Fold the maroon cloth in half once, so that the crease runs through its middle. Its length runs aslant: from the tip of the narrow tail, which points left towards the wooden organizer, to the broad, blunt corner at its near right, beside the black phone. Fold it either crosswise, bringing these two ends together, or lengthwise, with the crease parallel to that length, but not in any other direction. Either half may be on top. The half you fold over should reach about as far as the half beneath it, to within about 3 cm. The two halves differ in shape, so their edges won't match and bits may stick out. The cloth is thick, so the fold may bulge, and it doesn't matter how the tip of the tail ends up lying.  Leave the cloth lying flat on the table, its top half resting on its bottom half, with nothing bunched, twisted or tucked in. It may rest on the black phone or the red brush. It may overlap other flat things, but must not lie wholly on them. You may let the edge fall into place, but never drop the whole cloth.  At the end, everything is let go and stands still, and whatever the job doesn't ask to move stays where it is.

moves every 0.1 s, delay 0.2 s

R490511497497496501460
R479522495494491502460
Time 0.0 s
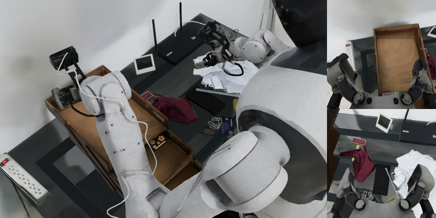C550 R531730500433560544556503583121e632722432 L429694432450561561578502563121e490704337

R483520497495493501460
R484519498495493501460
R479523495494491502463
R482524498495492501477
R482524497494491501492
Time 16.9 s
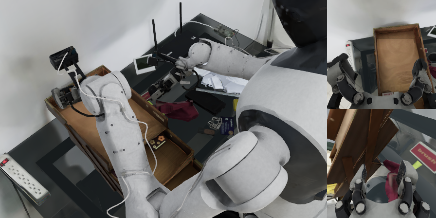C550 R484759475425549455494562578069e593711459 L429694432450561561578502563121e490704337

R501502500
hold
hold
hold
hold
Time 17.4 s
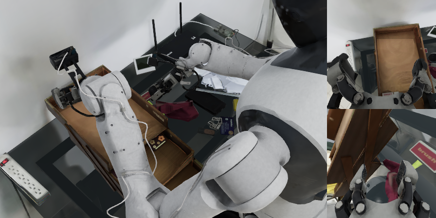C550 R485759475426549455494562578069e591709460 L429694432450561561578502563121e490704337

R497500510498499500500
R494501519495499500500
R493508518494501499500
R493515511494501499500
R497519502496500499500
R499517497
R500510491e504508495
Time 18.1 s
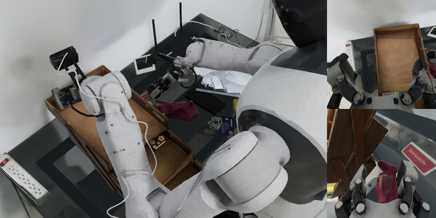C550 R483765481426546450493568573069e582701464 L429694432450561561578502563121e490704337

R502505486
R502499486e531534488
R504497487
R503494490
R502491492
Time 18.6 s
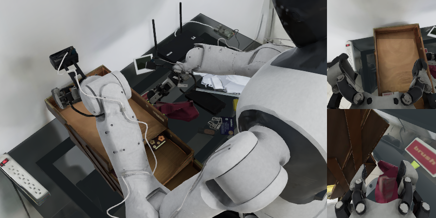C550 R483767476426546450494568573069e583703463 L429694432450561561578502563121e490704337

R502490494
R502490495
R501494497
hold
hold
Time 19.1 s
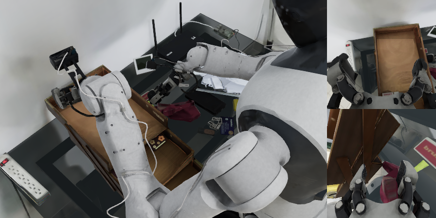C550 R483762472426546450493568573069e589708460 L429694432450561561578502563121e490704337

hold
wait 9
R502502497503501501495
R503503495506501501495
R505503491509500501494
R504501490511500502494
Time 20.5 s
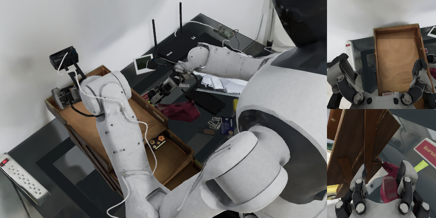C550 R484762472426547452494566575066e591710459 L429694432450561561578502563121e490704337

R504501489511500502494
R505502488510499502494
R503500491507499502494
R502500493505500501494
R502500493505500501494
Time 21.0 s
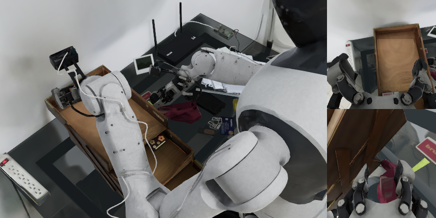C550 R486763468424553462492551586055e601715455 L429694432450561561578502563121e490704337

R502501492505500501494
R502501492505500501494
R502501492504499501494
R501501495502499500494
R501501498501500500494
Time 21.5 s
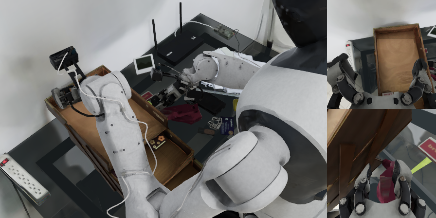C550 R487763465423555467492543590045e604717452 L429694432450561561578502563121e490704337

R500500499500500500494
R500501499500500500495
hold
hold
hold
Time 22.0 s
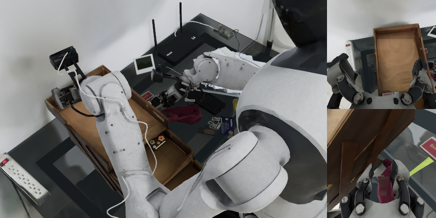C550 R487763464423555467492543590037e605718452 L429694432450561561578502563121e490704337

hold
hold
hold
hold
hold
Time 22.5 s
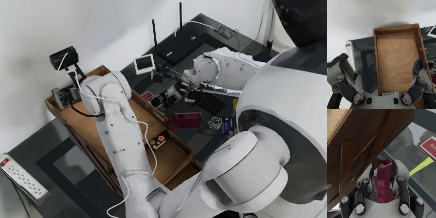C550 R487764464423555467492543590037e605718452 L429694432450561561578502563121e490704337

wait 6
R509490506505500501508
R518480512510499501508
R528479512512499502540
R532482509512500502540
R529488505509500501534
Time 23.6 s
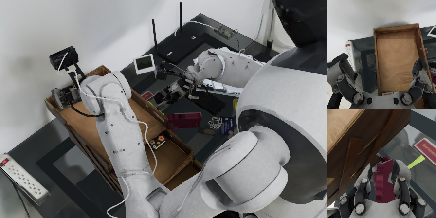C550 R492758467423557472491534593050e611718453 L429694432450561561578502563121e490704337

R529487504509500501515
R532486506510500501505
R529487505509500501500
R527491505511500502531
R526493504513500502531
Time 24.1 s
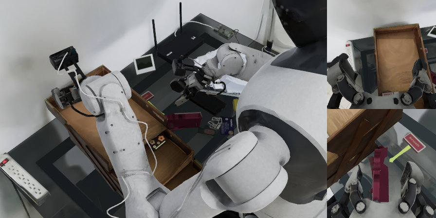C550 R506751470421559482490517598089e628717453 L429694432450561561578502563121e490704337

R525496503511500501520
R515497500506499501500
R512498501505500501500
R512497502506500501500
R513498502506500500500
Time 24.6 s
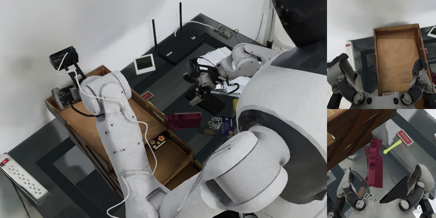C550 R516748472420559492490500600119e641714451 L429694432450561561578502563121e490704337

R510498501505500500500
R508498501504500501500
R508498501503500501500
R509498502503500500500
R508498502504500500500
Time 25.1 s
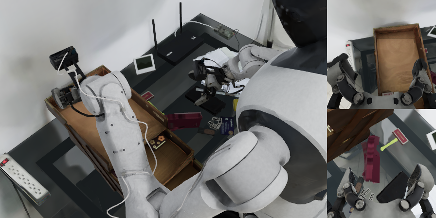C550 R521747473419558498490491599119e646712450 L429694432450561561578502563121e490704337

R506498501503500500500
R503499500
hold
hold
hold
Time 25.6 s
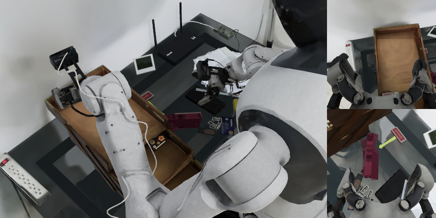C550 R524746473419558500490487599119e648711449 L429694432450561561578502563121e490704337

R493510493506500499495
R485520486511501498495
R485519481508500499494
R484519482508500499494
R482523482511501498494
R484519481508500499494
R484519481508500499494
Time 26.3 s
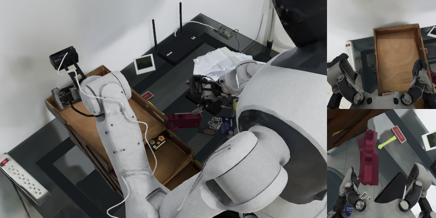C550 R516757467421560514492467594110e643715445 L429694432450561561578502563121e490704337

R484520485510501498494
R485519482508500498494
R491511490504500499494
R496511497501500499494
R498513502500500500494
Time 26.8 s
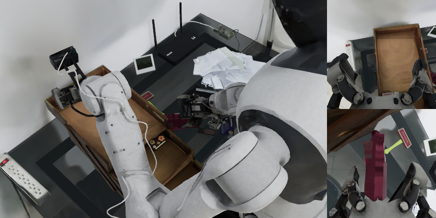C550 R510765461422559523492455589101e637719441 L429694432450561561578502563121e490704337

R498513502500500500494
R499508502500500500494
R498505501500500500494
R498506501500500500494
R498507501500500500494
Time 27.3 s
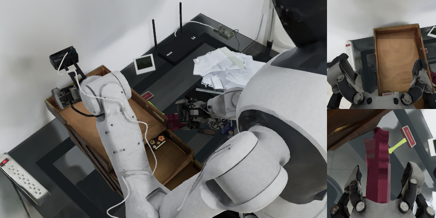C550 R509770461423559523492455589091e635720440 L429694432450561561578502563121e490704337

R499507501500500500494
R498507501500500500494
R498507501500500500494
R499504501500500500494
R499501500500500500494
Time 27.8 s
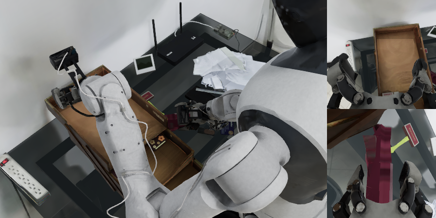C550 R509774462423559523492455589080e634720440 L429694432450561561578502563121e490704337

R499499500500500500494
R499499500500500500494
R499500500500500500494
hold
hold
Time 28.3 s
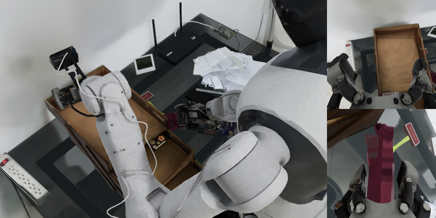C550 R509774462423559523492455589071e634720440 L429694432450561561578502563121e490704337

hold
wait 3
R503499500499500500495
R506498500497500500495
R508497501497500500494
R507498501498501500494
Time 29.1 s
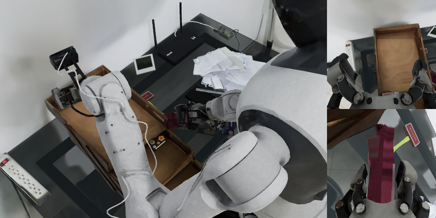C550 R509773462423559522492457590064e634720440 L429694432450561561578502563121e490704337

R504500501499500500494
R502500500500500500494
R501500501500500500494
R501500500500500500494
R501500500500500500494
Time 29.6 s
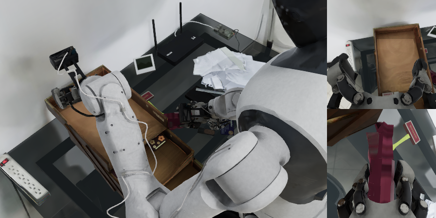C550 R511773462423560521492458590055e636719441 L429694432450561561578502563121e490704337

R501500500500500500494
R500500501500500500494
R500500500500500500494
R500500500500500500494
R500500500500500500494
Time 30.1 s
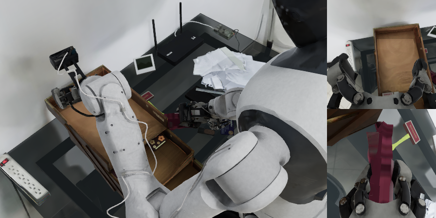C550 R511773462423560521493458590045e636719441 L429694432450561561578502563121e490704337

R500500500500500500494
R500500500500500500494
R500500500500500500494
R500500500500500500494
R500500500500500500494
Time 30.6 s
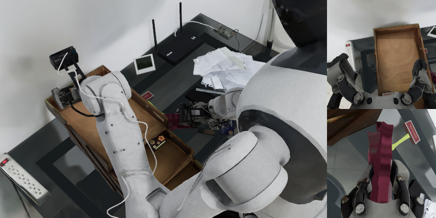C550 R511773462423560521493458590036e636719441 L429694432450561561578502563121e490704337

R500500500500500500494
R500500500500500500494
R500500500500500500494
hold
hold
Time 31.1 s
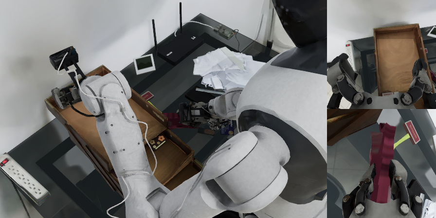C550 R511773462423560521493458590027e636719441 L429694432450561561578502563121e490704337

hold
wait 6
R500500500500500500495
R500500500500500500495
R500500500500500500494
R500500500500500500507
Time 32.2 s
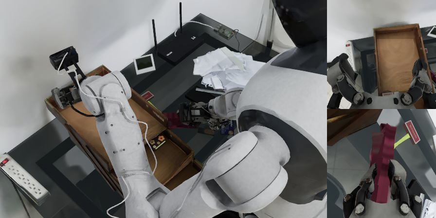C550 R511773462423560521493458590023e636719441 L429694432450561561578502563121e490704337

hold
hold
hold
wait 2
R500498502494500500500
R500497504487500500500
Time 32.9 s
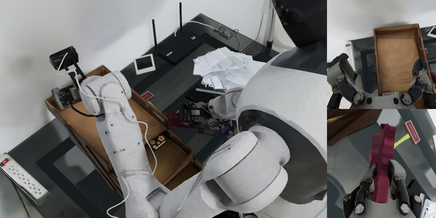C550 R511773462423560521493458590023e636719441 L429694432450561561578502563121e490704337

R500495508484500500500
R500494510482500500500
R500494511482500500500
R500495512482501500500
R500496512482501501500
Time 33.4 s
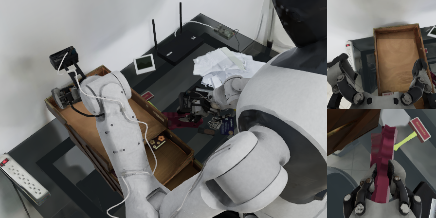C550 R511771463422563503491484598022e635719443 L429694432450561561578502563121e490704337

R499497512482500501500
R499498512482500500500
R499498512482501500500
R499499511481501500500
R499500510481500500500
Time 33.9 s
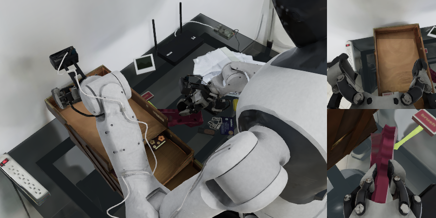C550 R512770467422559479491522597022e630718448 L429694432450561561578502563121e490704337

R498501511482500500500
R498501511482500500500
R499501507489500500500
R499501507490501500500
R499502505485500500500
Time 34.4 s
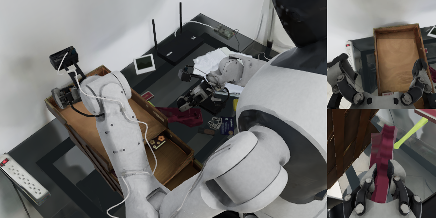C550 R512770470422550462490549586021e624718453 L429694432450561561578502563121e490704337

R499502506489500499500
R498502506489500499500
R498502505484500500500
R498502505489500500500
R498501503496500500500
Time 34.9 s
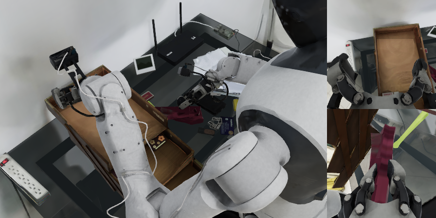C550 R512770472422540452490568573021e617716456 L429694432450561561578502563121e490704337

Re500497505
Re501498504
hold
hold
hold
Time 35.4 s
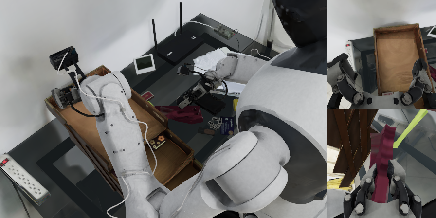C550 R511771473422536449489573568021e614715459 L429694432450561561578502563121e490704337

hold
hold
R500500500500500500507
hold
hold
hold
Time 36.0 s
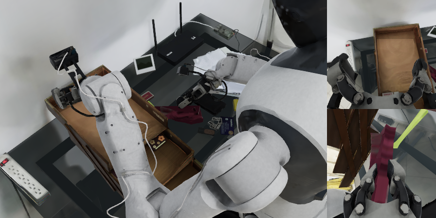C550 R511771473422536449489573568021e614715459 L429694432450561561578502563121e490704337

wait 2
R500499499507500500500
R500498499513500500500
R501496495516499500500
R501496495518500500500
R501496494519500501500
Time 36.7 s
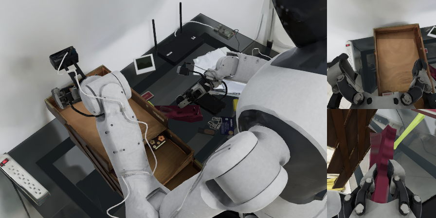C550 R511770473422545456490561578021e619716457 L429694432450561561578502563121e490704337

R502496494519499501500
R502496493519499500500
R501496493519499500500
R501496492518499501500
R501496492518499501500
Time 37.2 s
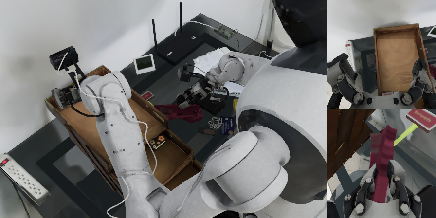C550 R511769473422557473491533594021e627717454 L429694432450561561578502563121e490704337

R501497492519499500500
R501497492519499500500
R501497491518499500500
R501498491518499500500
R501498491518499500500
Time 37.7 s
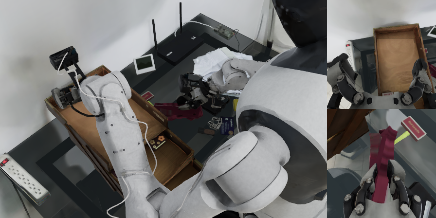C550 R511767471422563494490498600020e633717450 L429694432450561561578502563121e490704337

R501498491518499500500
R501498491518499500500
R500499491518499500500
R500499491519499500500
R501499491519499500500
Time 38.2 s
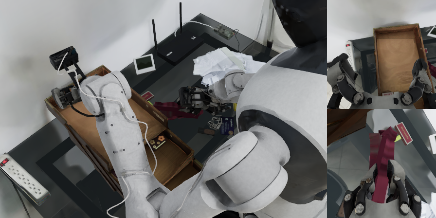C550 R511766470422561516490463593020e637717448 L429694432450561561578502563121e490704337

R501500490518499500500
R500501491517500500500
R500502493509500499500
R501503495
hold
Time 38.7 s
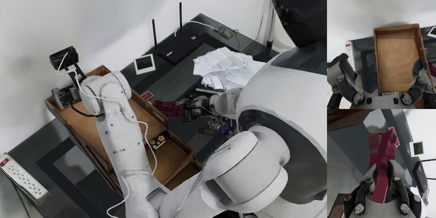C550 R511765467422552535490435576020e637718446 L429694432450561561578502563121e490704337

hold
hold
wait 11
R500497499508500501500
R501493497515500501500
R501495493515499499500
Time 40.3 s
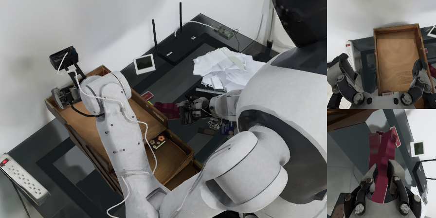C550 R511764467422551537490433573020e637718445 L429694432450561561578502563121e490704337

R501495493515499499500
R500497496509499500500
R499500497
hold
hold
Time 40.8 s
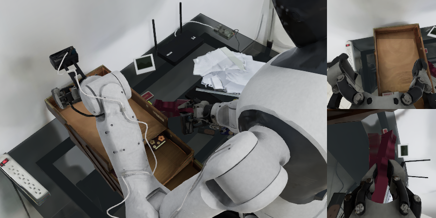C550 R512762465422543546489418557020e637718444 L429694432450561561578502563121e490704337

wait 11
R500501498494501500500
R499502496488501500500
R499503500486500501500
R500505503487500501500
R502504505492501500500
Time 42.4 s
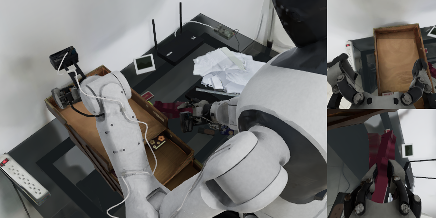C550 R511763464422547541489425566020e637718444 L429694432450561561578502563121e490704337

R501503504496500500500
R500504504
R501506506
R500505506499501499500
R500502504
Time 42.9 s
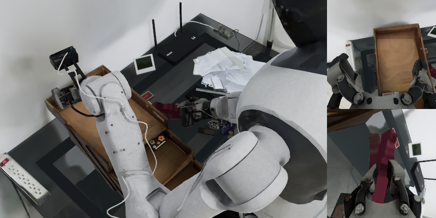C550 R511765466422551536490433573020e637718445 L429694432450561561578502563121e490704337

R500500502
hold
R500500500499500500507
hold
hold
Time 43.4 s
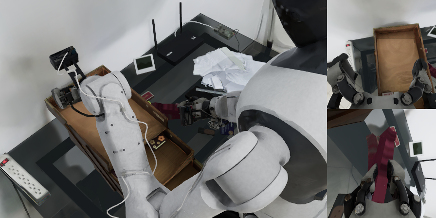C550 R511766467422552536490433574019e637718446 L429694432450561561578502563121e490704337

R500500500500500500507
hold
hold
R500500500500500500507
hold
